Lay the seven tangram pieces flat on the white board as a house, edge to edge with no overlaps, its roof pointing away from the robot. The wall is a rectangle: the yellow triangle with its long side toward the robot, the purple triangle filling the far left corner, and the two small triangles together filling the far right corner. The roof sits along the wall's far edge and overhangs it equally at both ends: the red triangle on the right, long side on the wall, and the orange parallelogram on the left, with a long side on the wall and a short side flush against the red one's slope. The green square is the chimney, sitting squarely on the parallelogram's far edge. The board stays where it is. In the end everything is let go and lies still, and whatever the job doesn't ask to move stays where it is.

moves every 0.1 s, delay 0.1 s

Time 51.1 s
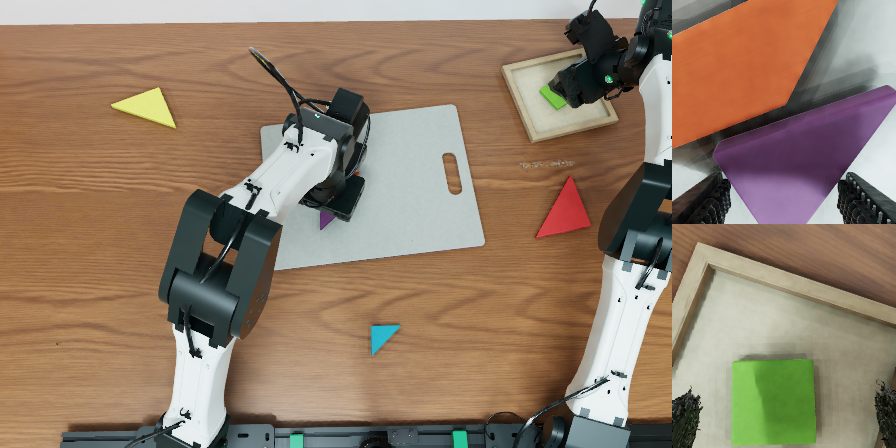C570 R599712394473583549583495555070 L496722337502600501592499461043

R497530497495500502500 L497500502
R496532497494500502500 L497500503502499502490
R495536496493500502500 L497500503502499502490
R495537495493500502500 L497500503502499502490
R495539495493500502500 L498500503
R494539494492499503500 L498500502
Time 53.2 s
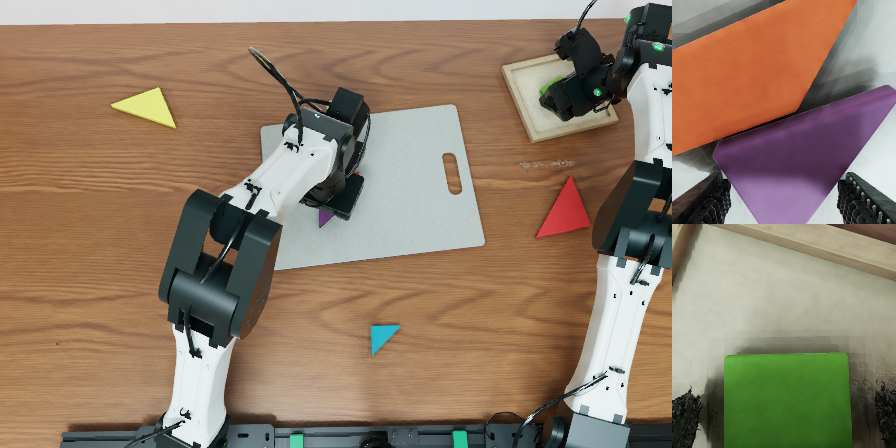C570 R597723392470585543583501556070 L495722337500600503592501462042

R500501500 L500500499500500500516
R500503500 L500500499500500500516
R500503500 L500496500501500500511
R500503499 L500493501502500499500
R500503499 L501484503504500498500
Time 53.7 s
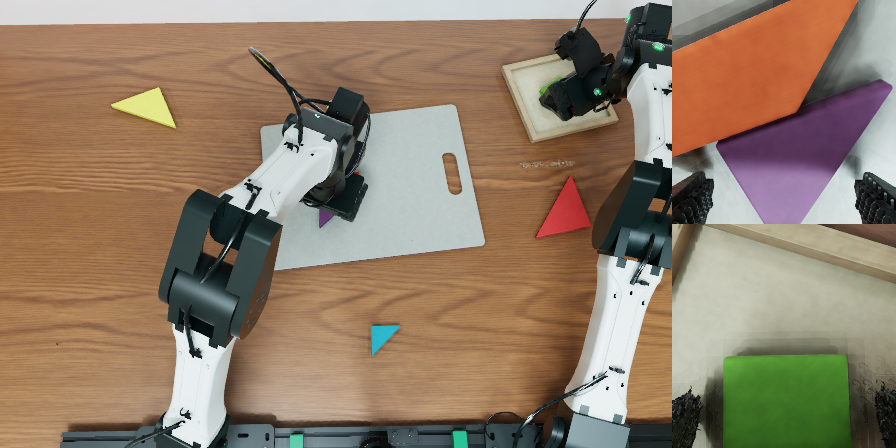C570 R597723393471585544583500556070 L495722338501600503592501462057

R499504498 L502475504506501497500
R499504498 L503465505509501496500
R499504498 L504457507511501495500
R499504497 L495463509509497496500
R499503497 L486474511506493498500
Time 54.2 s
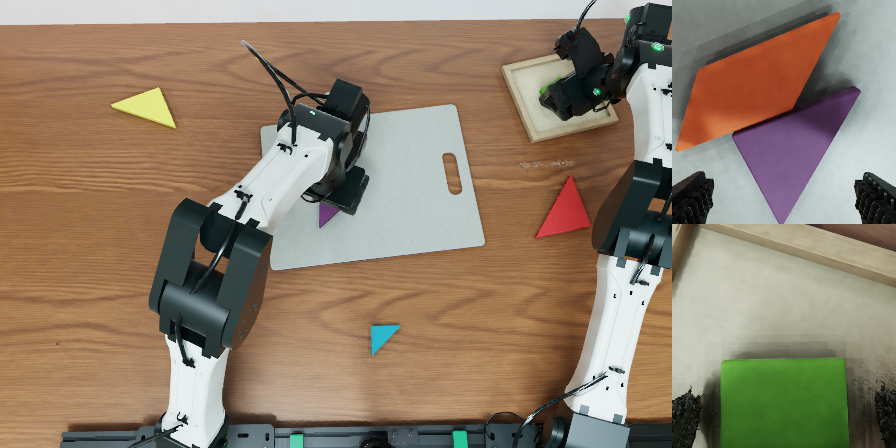C570 R597723393470585544583500556070 L496715340504599510592501462057

R500503497 L473482516505487499500
R500503496 L463482522506482500500
R500503496 L458480526507480500500
R501503496 L458478528508479500500
R501503497 L468477525508483499500
